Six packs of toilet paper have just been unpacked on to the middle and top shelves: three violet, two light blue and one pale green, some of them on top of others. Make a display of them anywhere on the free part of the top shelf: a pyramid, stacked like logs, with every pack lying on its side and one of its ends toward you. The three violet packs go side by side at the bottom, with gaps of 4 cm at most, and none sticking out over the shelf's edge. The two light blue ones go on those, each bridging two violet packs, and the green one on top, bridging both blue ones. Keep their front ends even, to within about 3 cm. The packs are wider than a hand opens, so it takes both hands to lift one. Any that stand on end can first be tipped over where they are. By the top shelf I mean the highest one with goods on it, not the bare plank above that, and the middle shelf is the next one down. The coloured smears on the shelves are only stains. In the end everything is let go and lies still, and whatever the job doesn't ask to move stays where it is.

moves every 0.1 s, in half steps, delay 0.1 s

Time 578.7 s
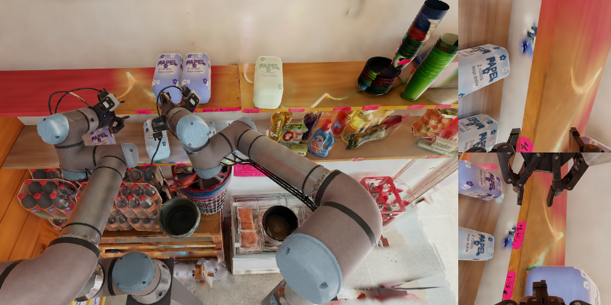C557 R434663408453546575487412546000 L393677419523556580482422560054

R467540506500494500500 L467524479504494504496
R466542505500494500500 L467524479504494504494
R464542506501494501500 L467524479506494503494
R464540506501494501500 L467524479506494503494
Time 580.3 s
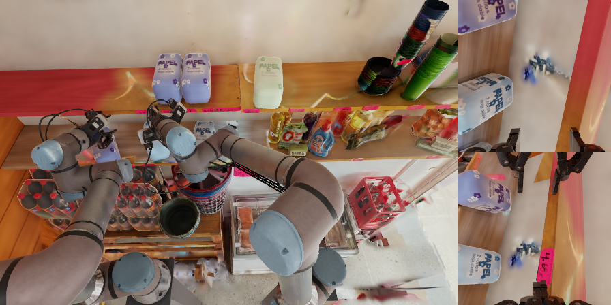C557 R419680411448546572485412545000 L378688412515551585482417553052

R466538510 L472528493
R467538512500498503500 L470528495
R467538512 L470528495501498501500
R467540512 L470530495
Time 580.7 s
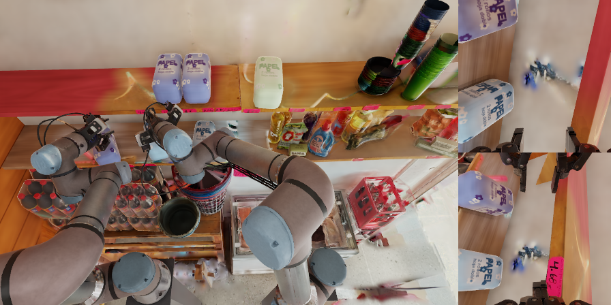C557 R415684412447545572484412544000 L375691412514550586482416552045

R469538510 L470528495503498503500
R469538510 L472528496
R469538510 L472530496
R467538512 L472530496
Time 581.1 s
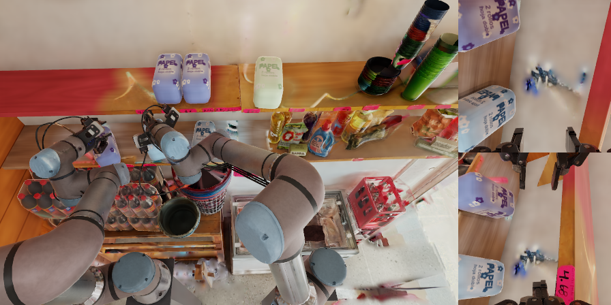C557 R411689414446545571485412544000 L371695411513549586483416551045

R467538512 L470530498501498501500
R467540512 L470530498
R467540512 L470530498503498503500
R467540512 L470530498
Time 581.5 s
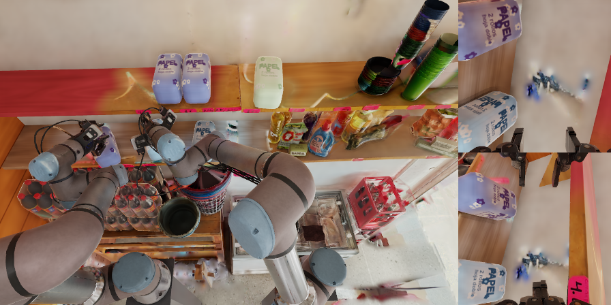C557 R407693415446545571485412544000 L367699411512549587483415550045

R470536509 L473528498
R470536509 L473528498501500501495
R470536509 L473530498503500500495
R469538510499498501500 L470530498503500500495
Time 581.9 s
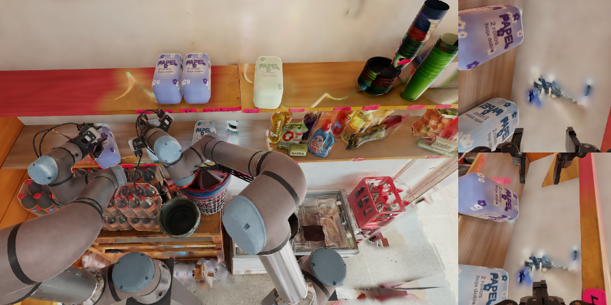C557 R404697416446545571485412544000 L364701411511548587483414549045

R467538509 L470530498
R467538509 L470530498
R467538509 L470530498501500501500
R467540509 L469530499
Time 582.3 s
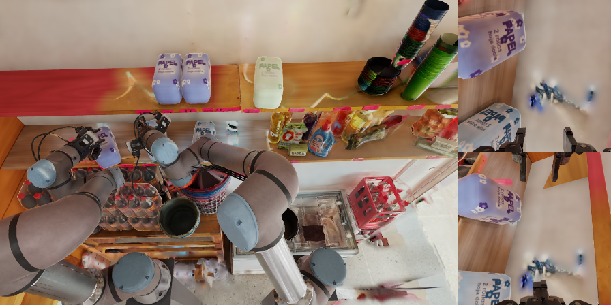C557 R400702417446545571485412545000 L360706411511547588483414548040

R467538509 L470528500503498503500
R467538509 L470528500
R467538509 L470528500
R467538509 L469528499
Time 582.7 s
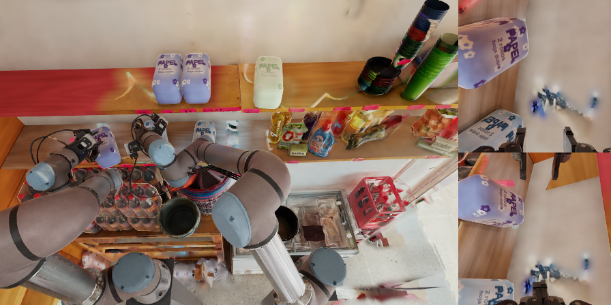C557 R396705418445545571485412545000 L357709411510546588484413547040

R467538509 L469528499
R467538509 L469528499501500501500
R466540507 L469530499
R466540507 L469530499504500502500
